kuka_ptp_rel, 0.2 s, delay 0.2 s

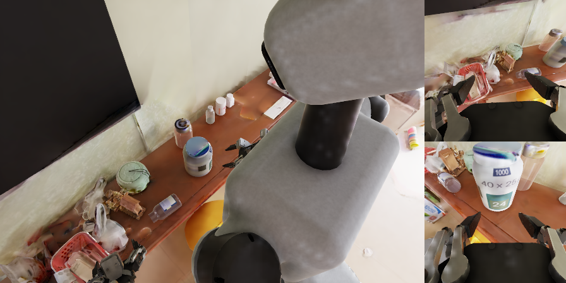R joints -49 14 -53 114 49 17 21, 315 -187 86, 67 44 -60, 54 -84 -1, 84. L joints 119 -73 -71 -134 -24 27 34, 293 343 249, 78 -19 -59, -24 -97 0, 100. Camera -14 269 995, 39 -44 -81, -75 -66 0

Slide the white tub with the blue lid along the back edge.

R: PTP_REL {A1 0.08, A2 0.83, A3 -0.02, A4 -1.38, A5 -0.14, A6 0.62, A7 -0.94}
R: GRIP(83.6)
